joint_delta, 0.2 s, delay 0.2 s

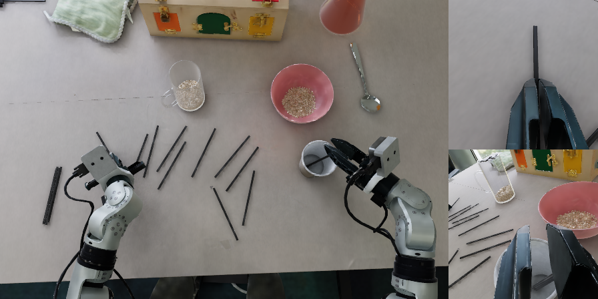R joints -23 -53 -4 8 51 29 48, 345 -188 132, 65 73 -22, 66 -69 -30, 12. L joints -20 35 -7 -5 -72 29 60, 336 265 10, 67 41 -62, 57 -82 8, 3. Camera 158 2 860, 23 2 -97, 4 -100 -1

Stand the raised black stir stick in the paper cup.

R409472503489606690479515 L590589551345413558402497
